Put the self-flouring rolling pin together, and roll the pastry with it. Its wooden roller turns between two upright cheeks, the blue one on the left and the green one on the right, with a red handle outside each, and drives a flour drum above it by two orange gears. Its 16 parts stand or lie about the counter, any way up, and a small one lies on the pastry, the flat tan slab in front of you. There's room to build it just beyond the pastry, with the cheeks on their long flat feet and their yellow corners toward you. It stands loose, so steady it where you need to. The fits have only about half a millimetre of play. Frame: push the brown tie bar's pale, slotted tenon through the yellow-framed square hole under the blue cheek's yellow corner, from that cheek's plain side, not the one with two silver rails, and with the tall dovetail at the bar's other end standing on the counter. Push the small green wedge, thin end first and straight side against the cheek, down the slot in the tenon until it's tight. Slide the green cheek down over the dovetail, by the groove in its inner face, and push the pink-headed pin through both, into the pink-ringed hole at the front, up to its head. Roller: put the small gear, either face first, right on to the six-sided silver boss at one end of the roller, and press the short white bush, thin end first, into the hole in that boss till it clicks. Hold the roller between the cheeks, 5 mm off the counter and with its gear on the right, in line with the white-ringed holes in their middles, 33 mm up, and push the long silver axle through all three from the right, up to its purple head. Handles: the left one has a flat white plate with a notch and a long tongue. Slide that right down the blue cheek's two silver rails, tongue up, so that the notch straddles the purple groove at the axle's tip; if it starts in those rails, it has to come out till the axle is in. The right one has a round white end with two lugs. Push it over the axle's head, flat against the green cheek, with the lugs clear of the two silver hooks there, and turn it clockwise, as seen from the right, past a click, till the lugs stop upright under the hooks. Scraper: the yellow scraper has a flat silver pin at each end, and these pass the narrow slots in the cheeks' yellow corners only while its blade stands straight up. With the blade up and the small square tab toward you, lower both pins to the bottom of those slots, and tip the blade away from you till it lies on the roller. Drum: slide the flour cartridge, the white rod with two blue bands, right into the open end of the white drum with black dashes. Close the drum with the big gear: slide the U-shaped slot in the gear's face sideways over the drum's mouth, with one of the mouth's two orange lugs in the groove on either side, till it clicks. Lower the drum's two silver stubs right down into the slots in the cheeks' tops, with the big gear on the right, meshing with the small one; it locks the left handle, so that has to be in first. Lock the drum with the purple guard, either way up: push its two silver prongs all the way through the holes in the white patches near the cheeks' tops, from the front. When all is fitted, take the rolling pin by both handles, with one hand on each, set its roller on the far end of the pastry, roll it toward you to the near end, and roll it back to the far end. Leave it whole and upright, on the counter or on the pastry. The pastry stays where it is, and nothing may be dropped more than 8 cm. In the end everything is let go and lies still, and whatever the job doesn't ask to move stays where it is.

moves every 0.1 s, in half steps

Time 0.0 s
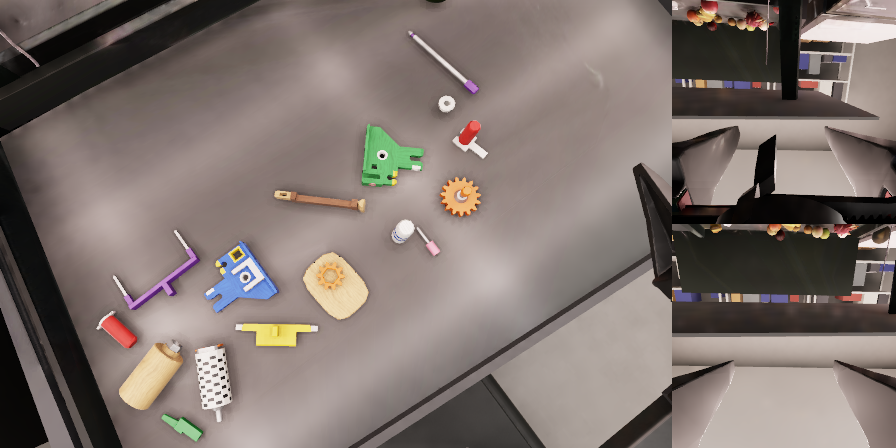C579 R562571277442507581419502442084 L458577204439513579421505439084

R493494500498498496486
R486490502494494491486
R468474509490490483479
R453466517488484476485
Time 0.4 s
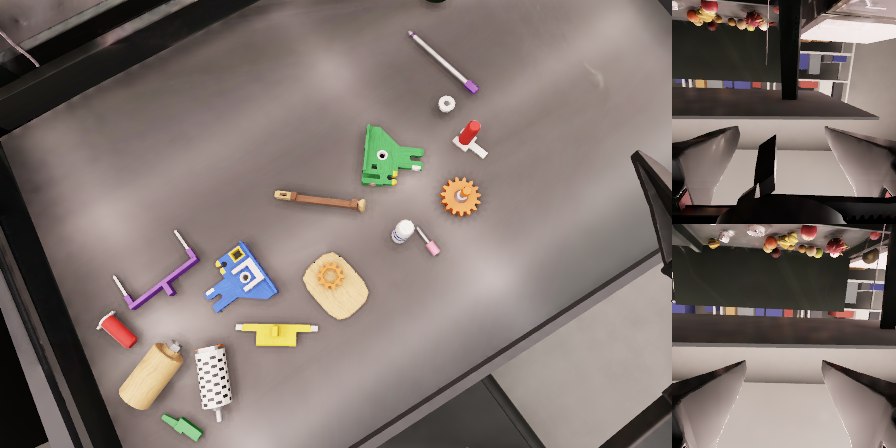C579 R558569279440519578422506438061 L458577204439513579421505439084

R432470532487480473478
R416482543484478471485
R402502552483478470479
R393516558484478471485
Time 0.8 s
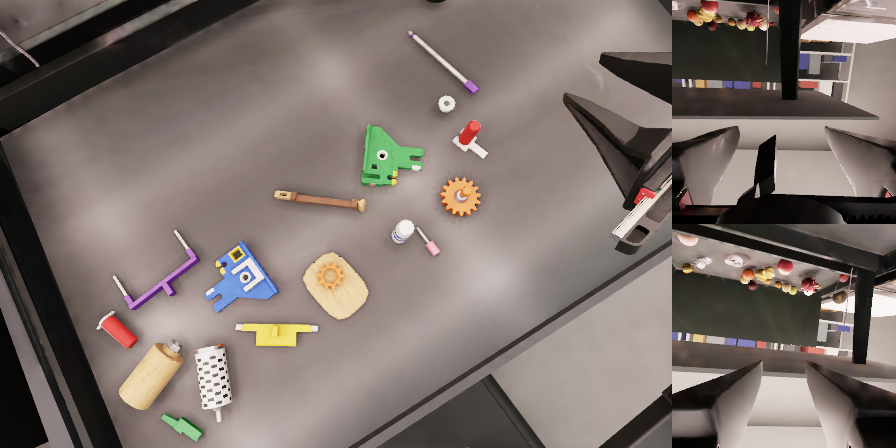C579 R541569288437542565433512427033 L458577204439513579421505439084

R393542558485478474492
R394558556486478475500
R399576550487478478500
R402586545485478479500
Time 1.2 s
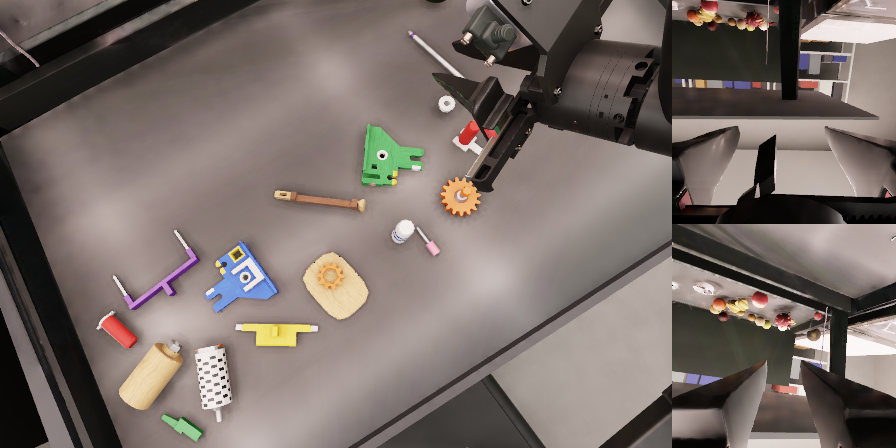C579 R522582298438560551446514417029 L458577204439513579421505439084

R411598536487480481500
R417606528489480482500
R427616521487482483500
R434620516487482483500
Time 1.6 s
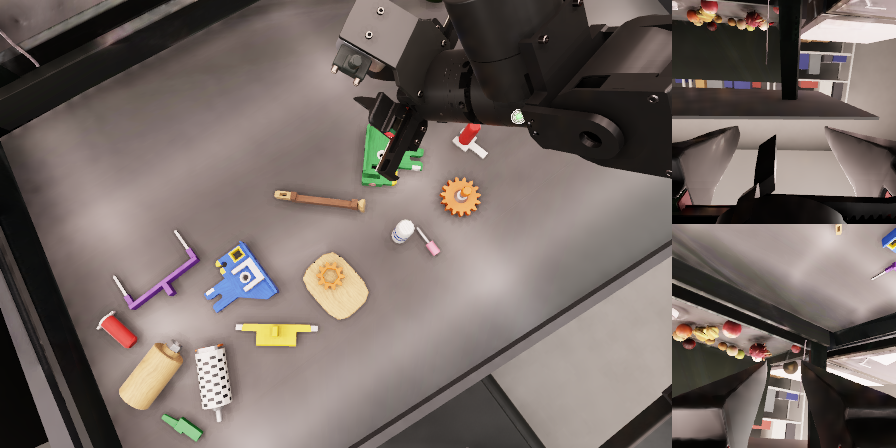C579 R507604304442573537458513410029 L458577204439513579421505439084

R442626507487482483500
R449630502488482486500
R460636493488484486500
R467638488488484486500
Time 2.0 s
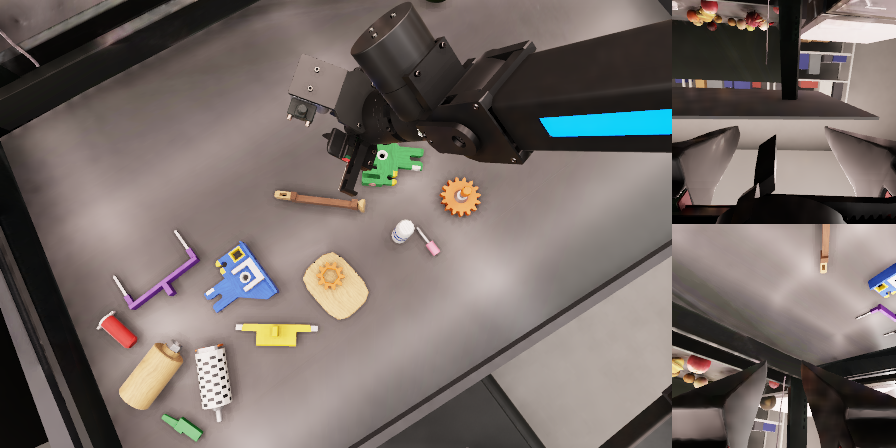C579 R499627305447580527467510406029 L458577204439513579421505439084

R473640480488484486500
R482640474487486488500
R492642467487486488500
R499642464487486488500
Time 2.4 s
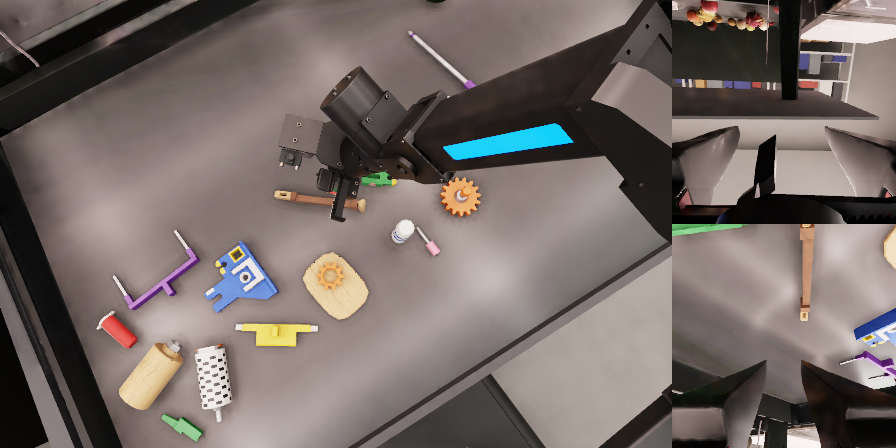C579 R495657300454587515478505403029 L458577204439513579421505439084

R507632460488486489500
R511622458490488490500
R509590467492490494500
R509564474494492495500
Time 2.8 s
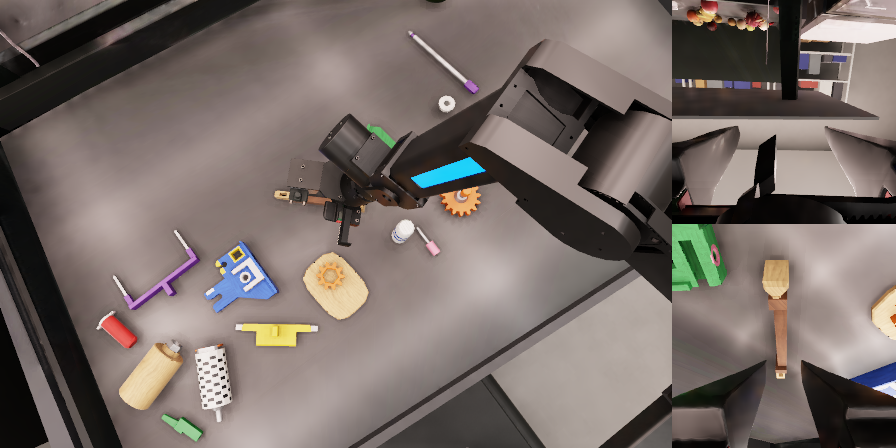C579 R497677294459591507485501401029 L458577204439513579421505439084

R504532488496496499500
R503516490
R502508491
R502508491
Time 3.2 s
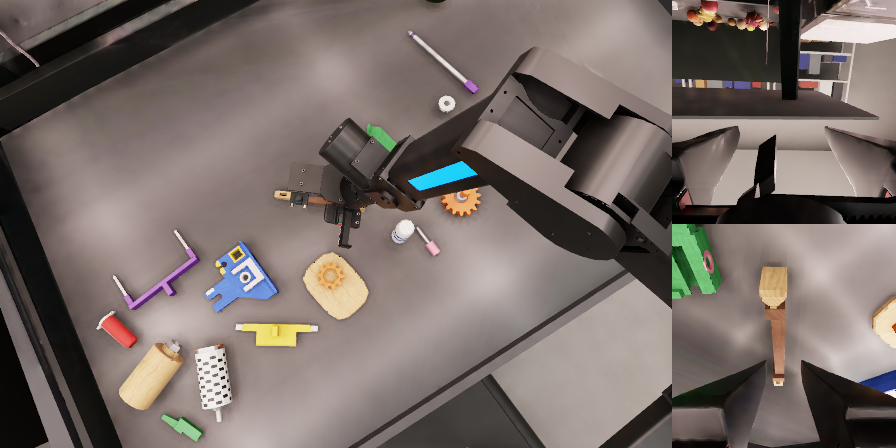C579 R497679293459591507485501401029 L458577204439513579421505439084

R503510492
R503510492
R503508492
R502504497
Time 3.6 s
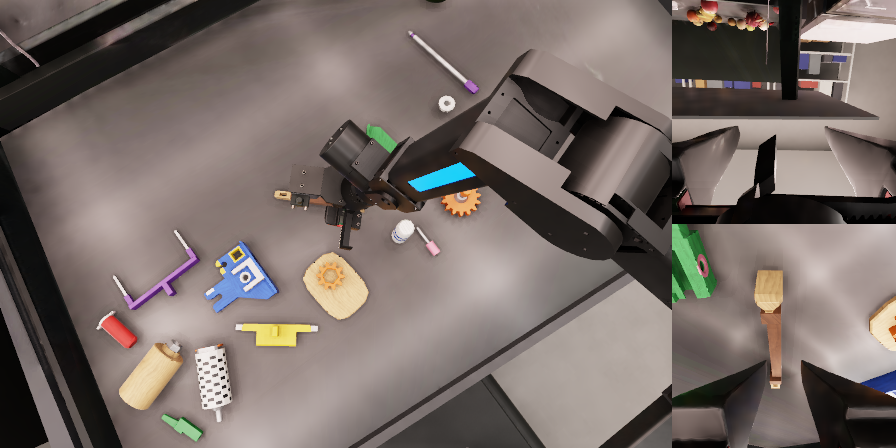C579 R498680293459591506486500401029 L458577204439513579421505439084

hold
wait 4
R501506506
R499510512
R496520512501502498500
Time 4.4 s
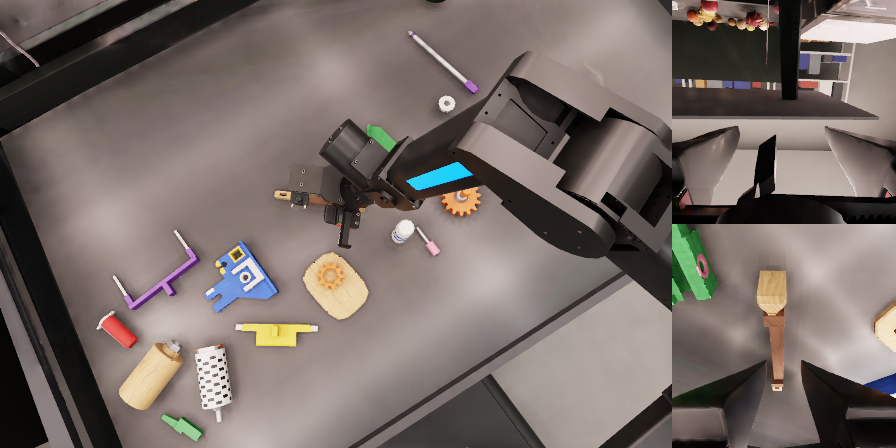C579 R497681294459591506486500401029 L458577204439513579421505439084

R494528508
R493530502
R493528502
R495518504
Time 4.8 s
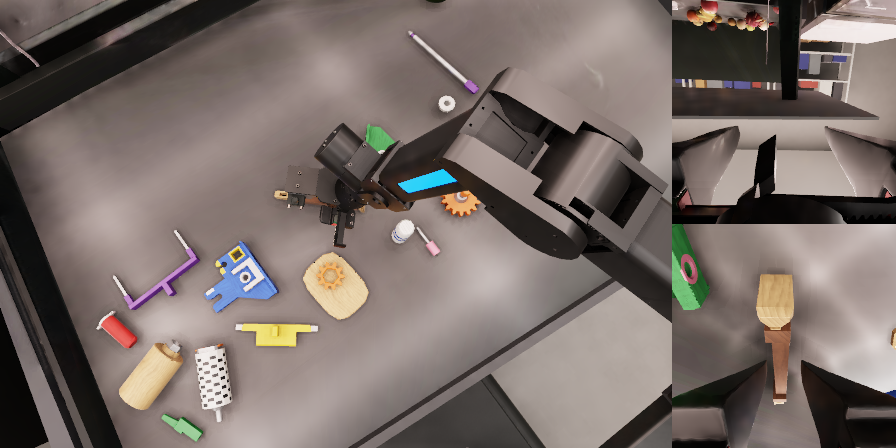C579 R495686294459591506486500401029 L458577204439513579421505439084

R499510502
R499504502
hold
hold
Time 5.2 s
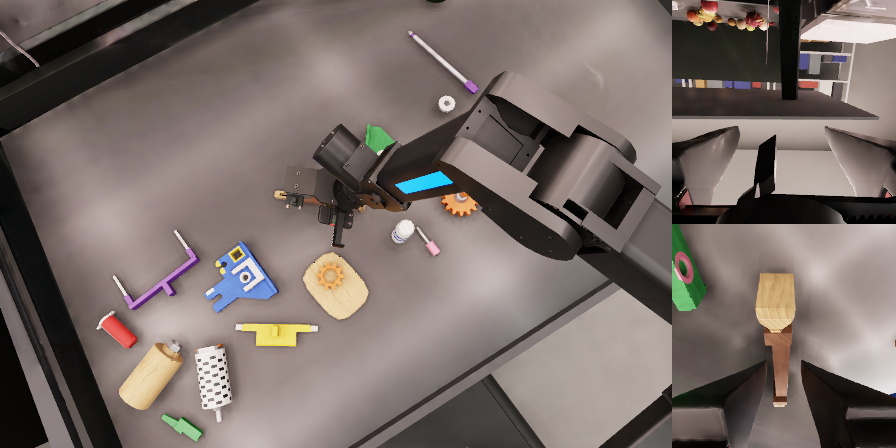C579 R495687295459591506486500401029 L458577204439513579421505439084

R504502501
R504502501
hold
hold
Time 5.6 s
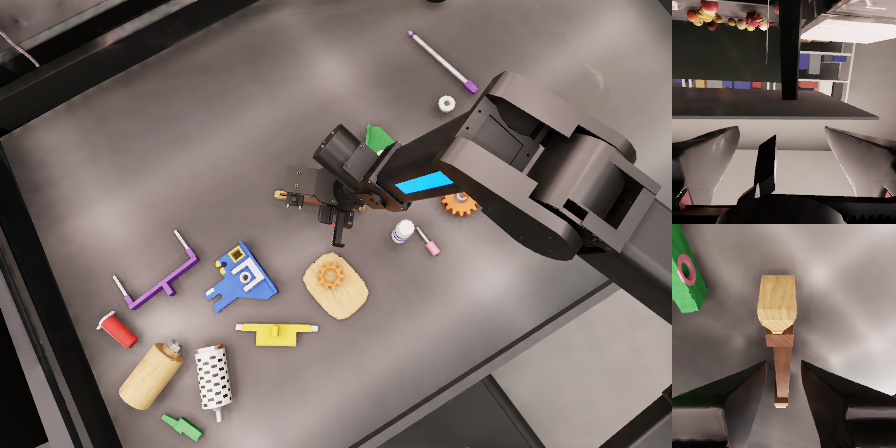C579 R495687295459591506485500401029 L458577204439513579421505439084

R501502498498502499472
R501500498500502500472
R500500500500500500486
R500500500500500500490
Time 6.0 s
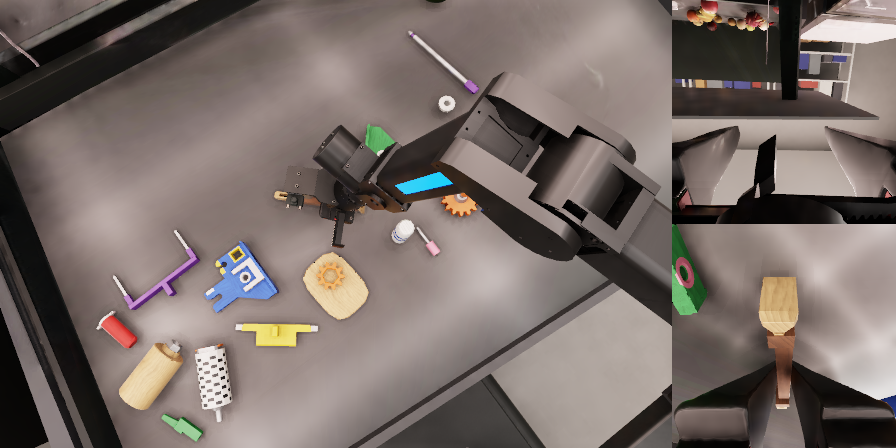C579 R495687295459591506484500401011 L458577204439513579421505439084

R500500500500500500490
R500500500500500500490
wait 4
R500492500
R500484500
R500470503500504500490
R497456510502508501490
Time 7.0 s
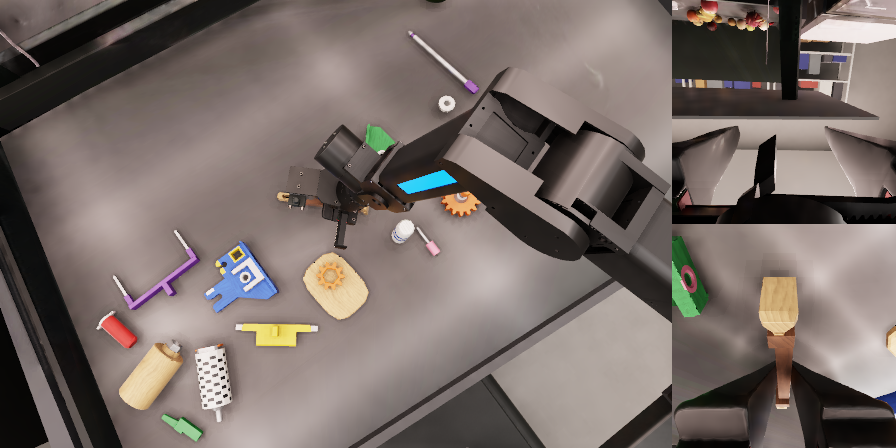C579 R496685294461592506483499401011 L458577204439513579421505439084

R499458522502524501490
R507468528500540500490
R515486533500558500490
R518496540502568504490
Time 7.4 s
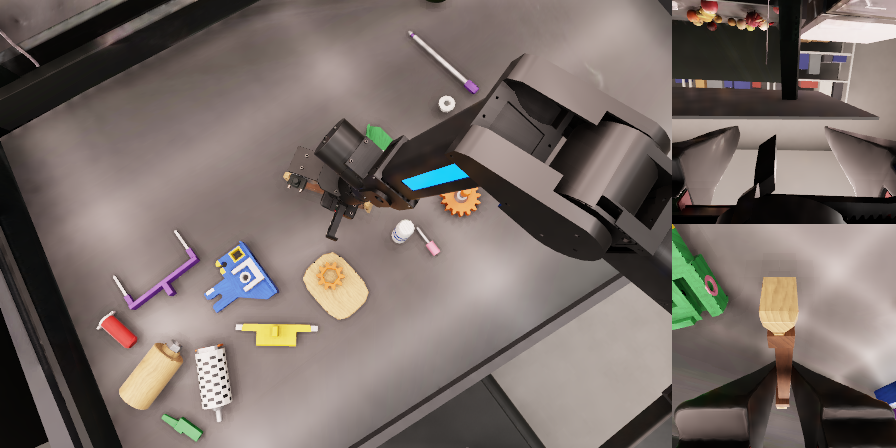C579 R498681297465593514463500407011 L458577204439513579421505439084

R511506536504558505490
R506512529502544507490
R503516517502526504490
R500514510502512504490
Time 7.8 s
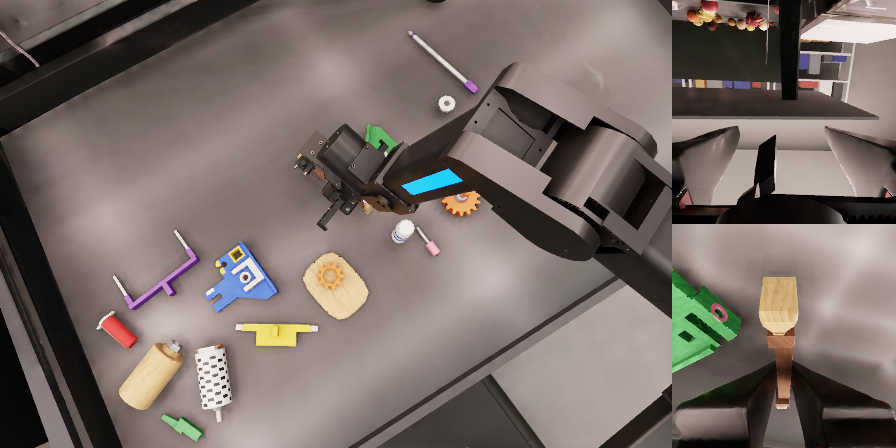C579 R501684301469592525437500422011 L458577204439513579421505439084

R494504508503504502490
R494498508
R494496508
R496498505
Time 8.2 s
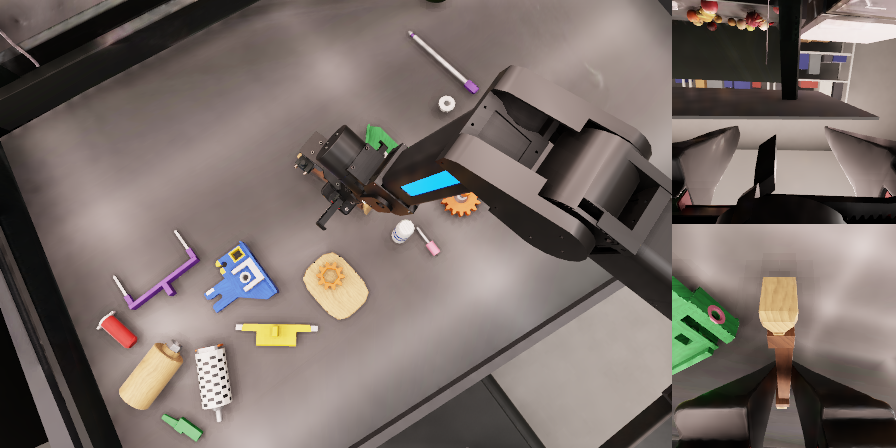C579 R501685302469592525436500423011 L458577204439513579421505439084

R496498505
R496498505
R498498503
R498498503
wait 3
R499504502
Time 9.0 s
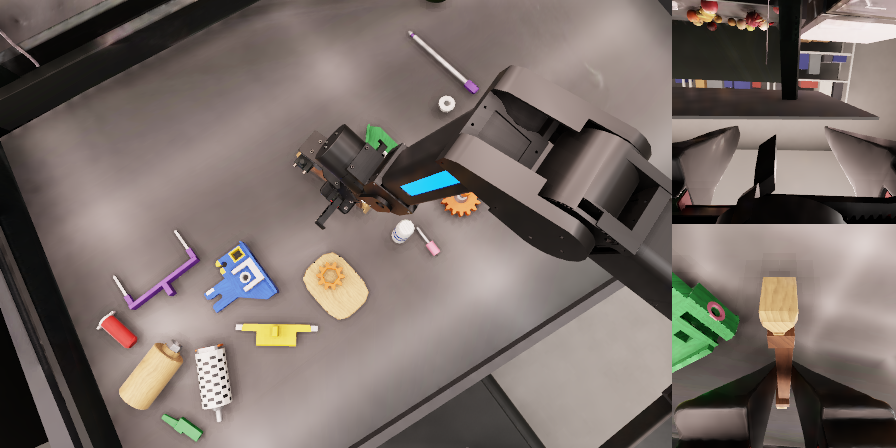C579 R500685302469591526436500423011 L458577204439513579421505439084

R500508503
R502514501
R502516501
R502512501
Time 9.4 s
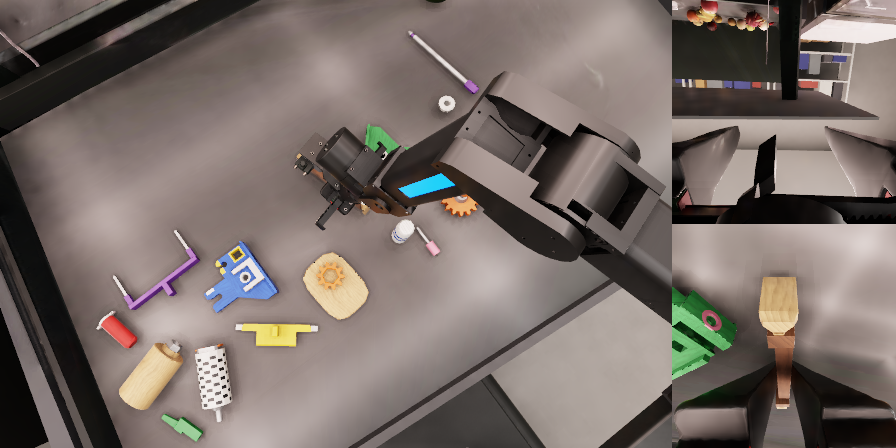C579 R500687302469591526436500423011 L458577204439513579421505439084

R500506503
hold
hold
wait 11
R503502500500500500532
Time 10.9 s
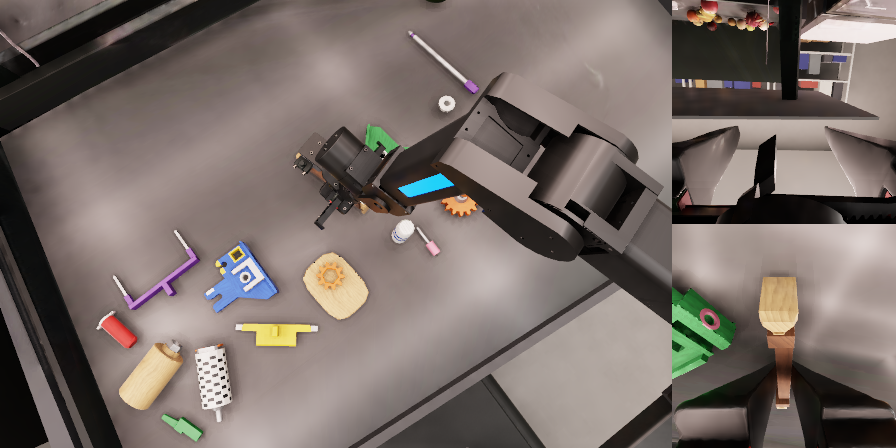C579 R500687303468591526436500423011 L458577204439513579421505439084

R503502500500500500532
R503500500500500500523
R498496499500500500505
R496496499
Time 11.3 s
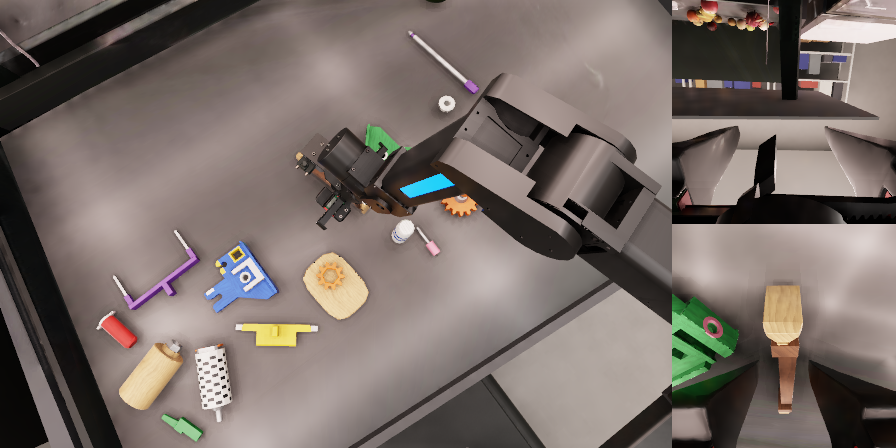C579 R501688302469591526436500423042 L458577204439513579421505439084

R496496499
R496496499
R500488497
R502482497
R509468492
R514458488
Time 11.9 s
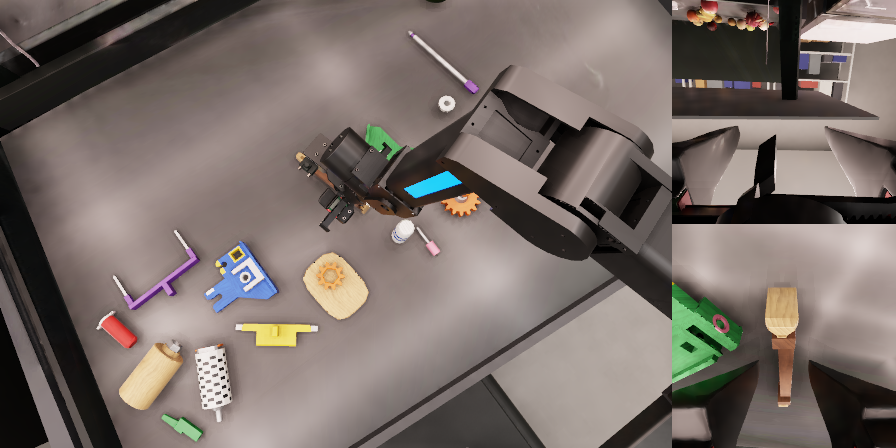C579 R503684301469592525436500423042 L458577204439513579421505439084

R523460479502500501487
R529468471502500501487
R530486470500500503493
R525492476
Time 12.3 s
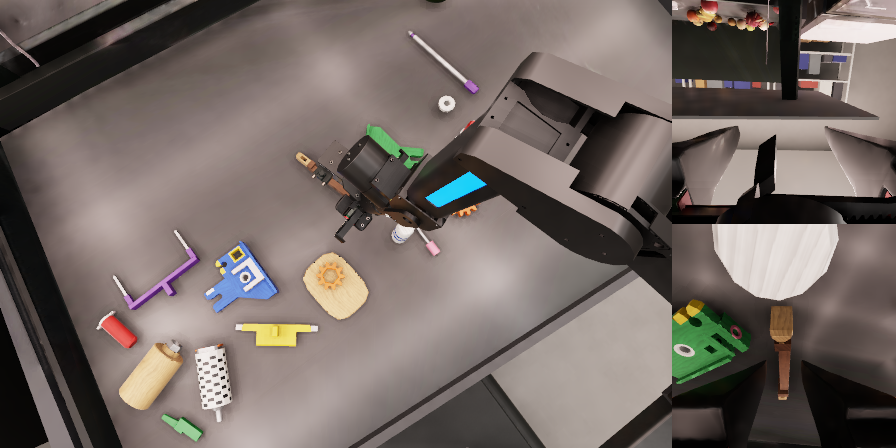C579 R509680295470592526436500423029 L458577204439513579421505439084

R511496488
R498494499
R496494502
hold
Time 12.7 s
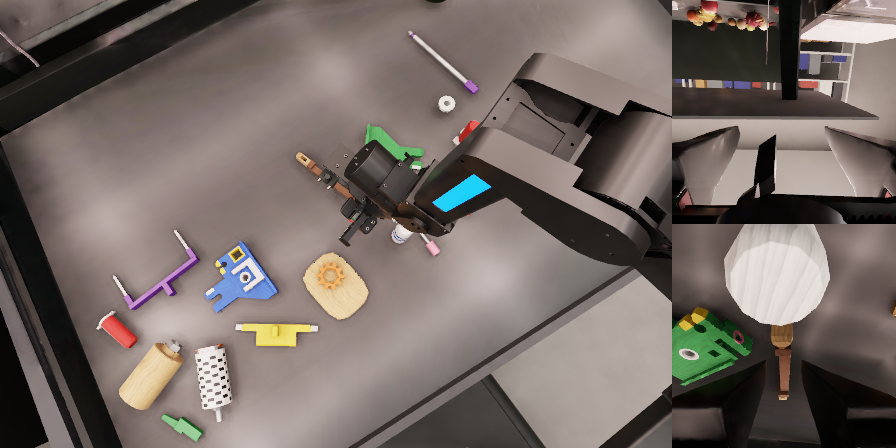C579 R510679294469591526436500423029 L458577204439513579421505439084

hold
hold
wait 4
R496506502
R492514504500502500500
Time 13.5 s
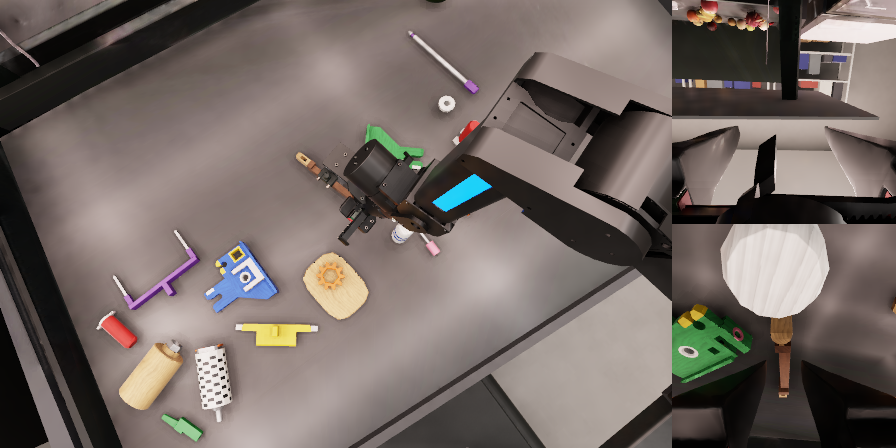C579 R509679295468591527436500423029 L458577204439513579421505439084

R491526506
R496538502
R499538502
R499534502
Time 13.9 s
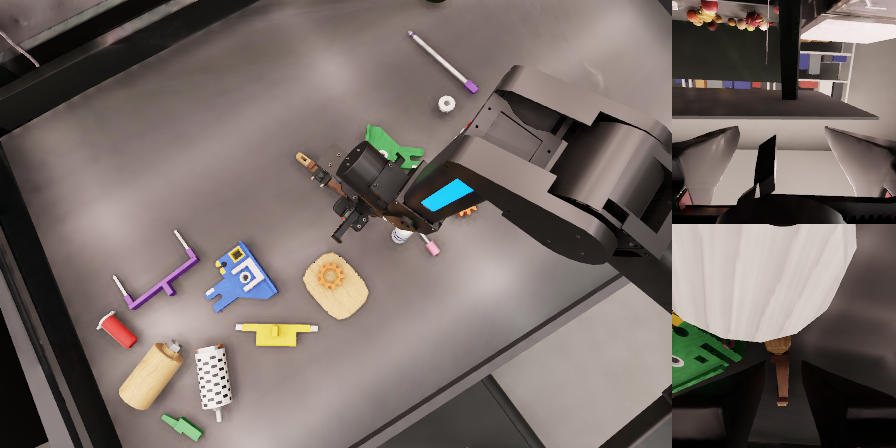C579 R506684296467591527435499424029 L458577204439513579421505439084

R500524500
R503518500
R504512498
R505510496
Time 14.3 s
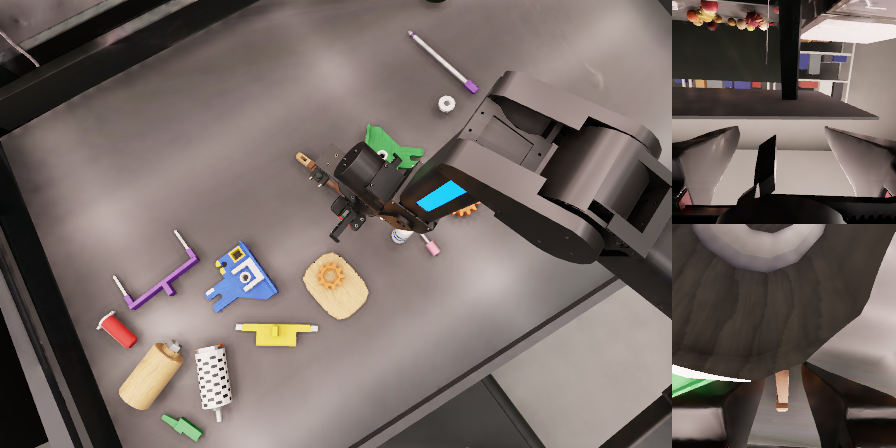C579 R506686297467591527435499424029 L458577204439513579421505439084

R505508496
R506508495
R506510495
R506508495
R505506496
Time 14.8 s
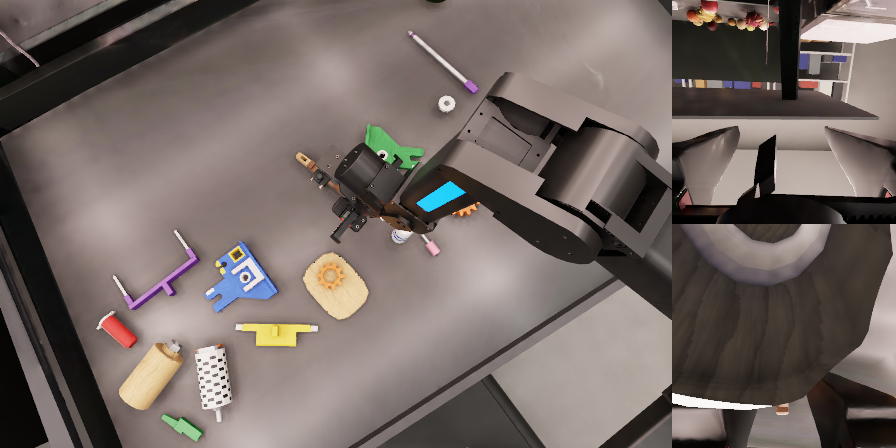C579 R506686297468591526435499424029 L458577204439513579421505439084

hold
hold
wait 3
R500500500500500500471
R500500500500500500471
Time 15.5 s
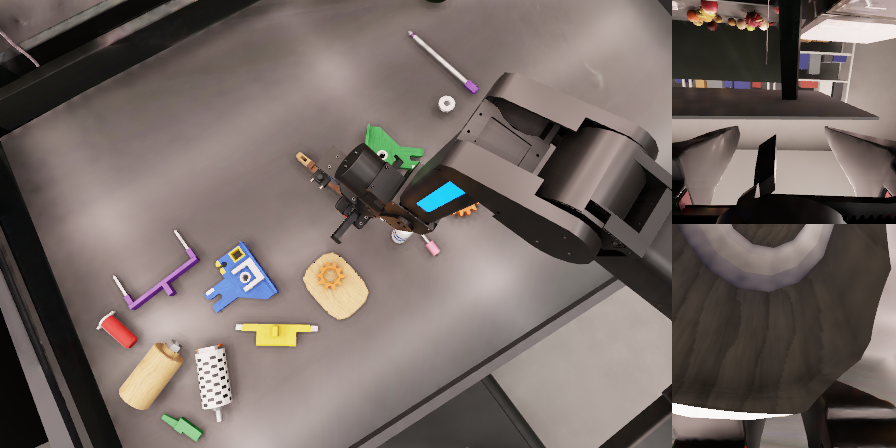C579 R507687296468591526435500424015 L458577204439513579421505439084

R500500500500500500486
R500500500500500500488
R500500500500500500488
R500500500500500500488
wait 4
R499492502 L501496506490504503493
R499484502 L500490510480506503493
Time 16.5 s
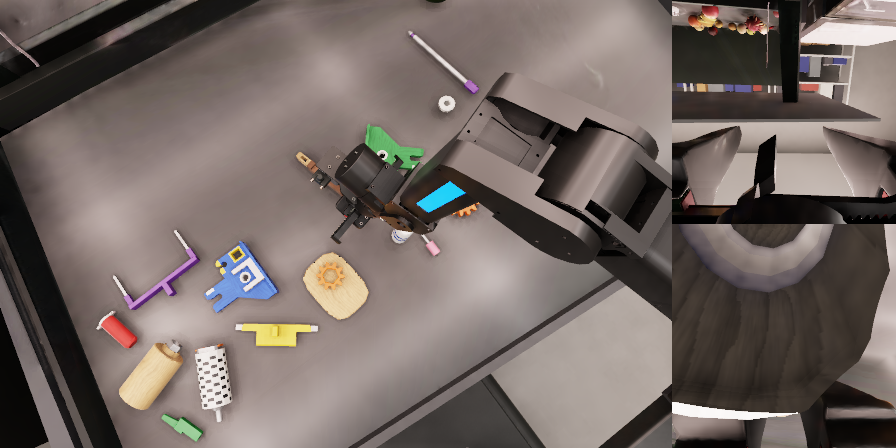C579 R507687296469591526435500424014 L458577205440516579421502439079

R502470501500496497490 L497480528462516507490
R498454503501492498490 L493478540448524509493
R499454502498472496490 L482486561442534512490
R506462499496456492490 L473498574439540512492
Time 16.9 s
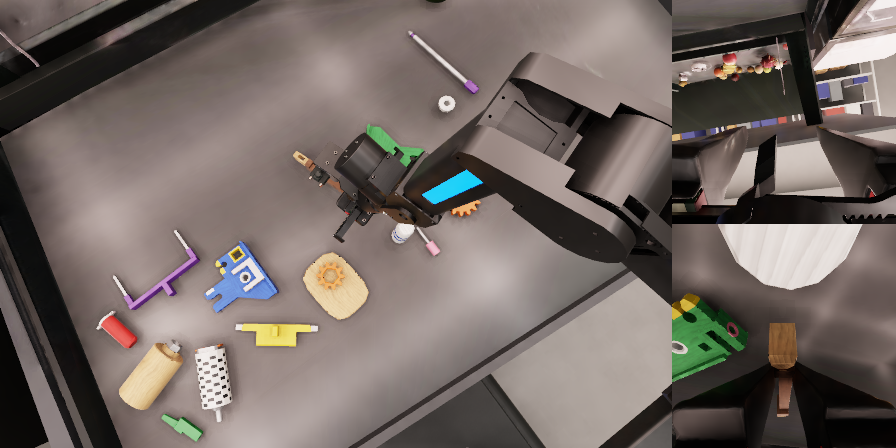C579 R507680296469592522443500418014 L455573214452540578413481455066

R513472490494436491490 L465520588440544510489
R515476483493422492490 L458534594443548510493
R513482480491414498490 L456562597448550506500
R510484480492410504490 L454578596453552503500
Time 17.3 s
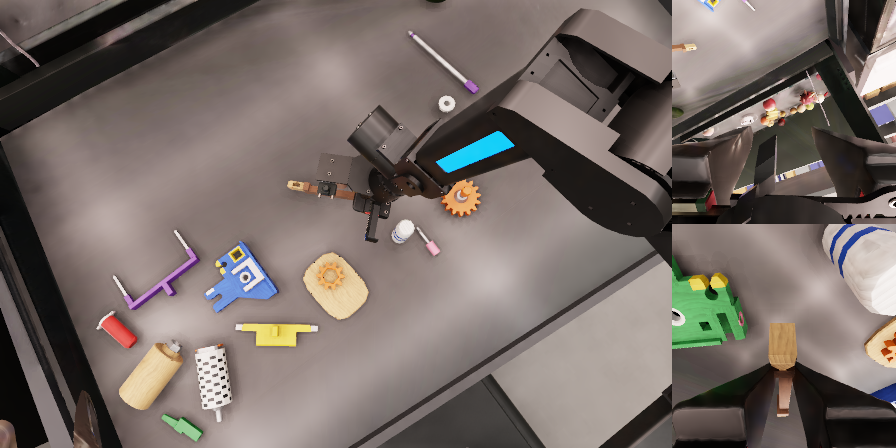C579 R510677294468594505479498402014 L447579230469563571406468488058

R507494480493410512490 L459600586461550499500
R508504479493410520490 L465610578466550495500
R512512477495418524490 L473622567470548493500
R512512474495426526490 L479628559476546492500
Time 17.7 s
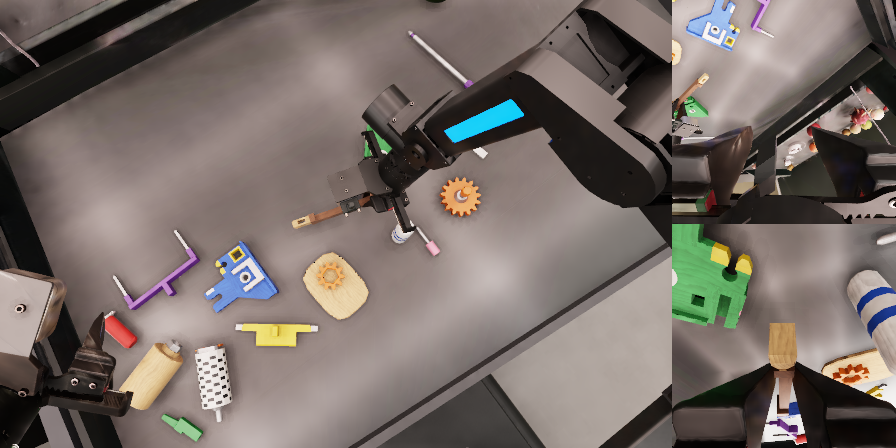C579 R512678292461590480537496407014 L437602248493581559408472527058

R504504481497444525490 L490638544480544490500
R502500484497460520490 L495642536481542489500
R498496489496480512490 L504644525485540487500
R497496490495492506490 L511646516486538485500
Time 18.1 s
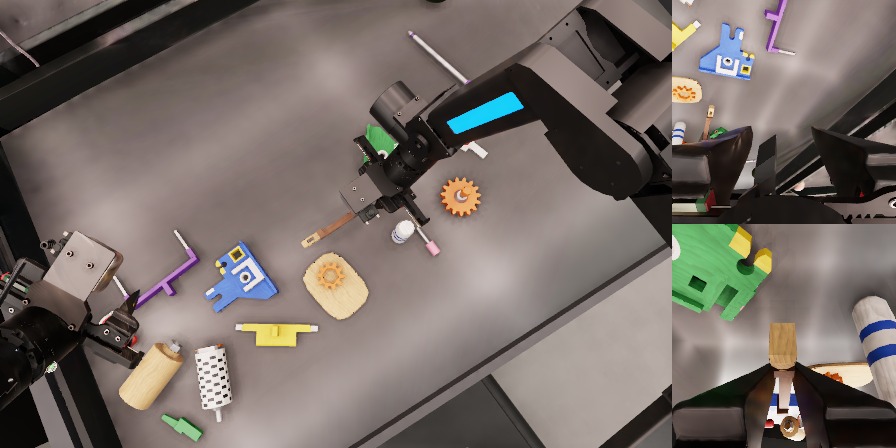C579 R513679291458586472556501417014 L434626255509586550416480550058

R498494493496496505490 L520650503490536483500
R498494493496498505490 L526650495490536483500
R498494493495498504490 L536648485491534481500
R498494493495498504490 L542646476494532481500
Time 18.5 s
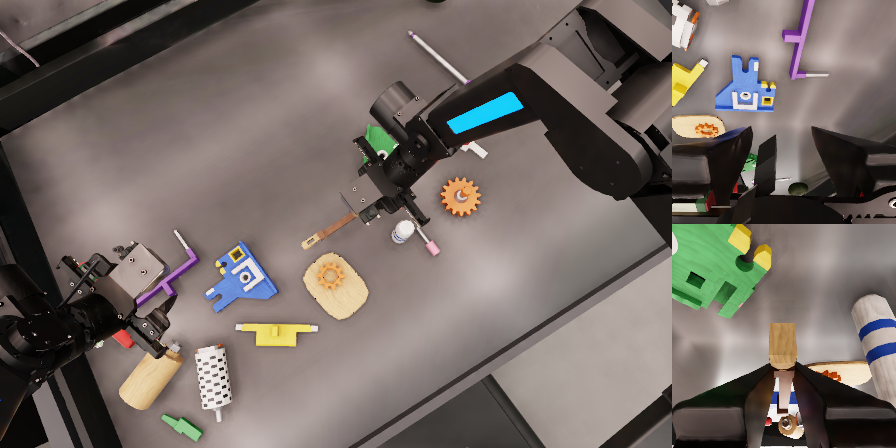C579 R512679291458586471557501418014 L436657256527588540429490569058

R498496496 L547636470495528479500
L552626464495526479500
L545592469497520483500
L539564474498514486500
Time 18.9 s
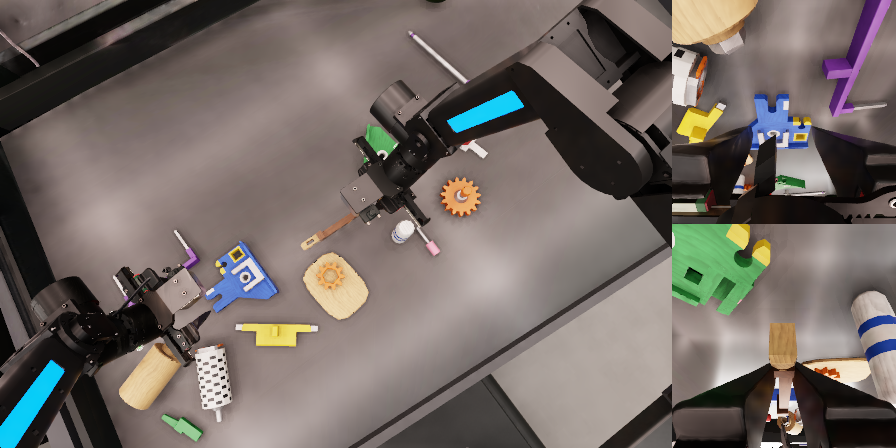C579 R512678291457585470558500418014 L442678252539586533439497579058

L526530485500506490500
L518514489500502490500
L517508490499502492500
L518508489499500492500
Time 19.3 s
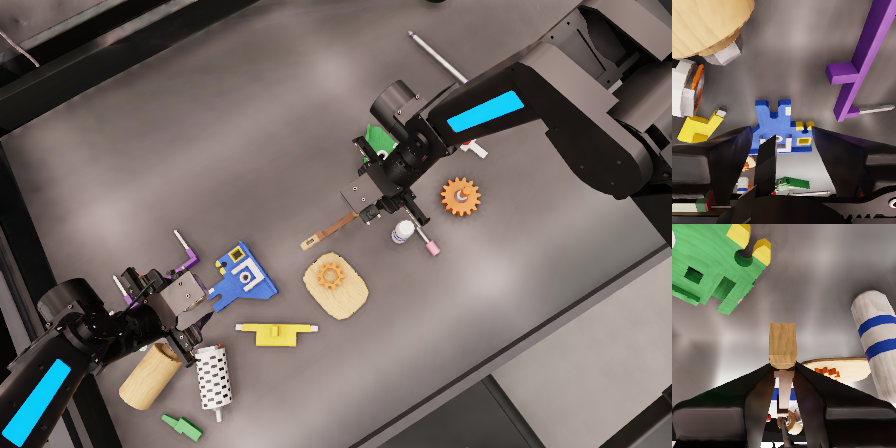C579 R512678291457585470558500418014 L443680252540585534440496580058

L519508487497500490500
L518508489496500492500
L513506492498500493500
L509504494
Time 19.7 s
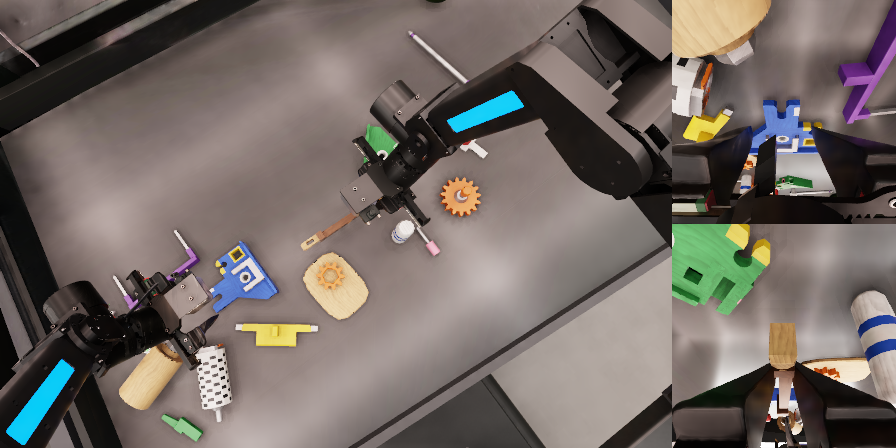C579 R512678291457585470558500418014 L445681250543584533440499580058

L505502496
hold
hold
L509508502
L516514505
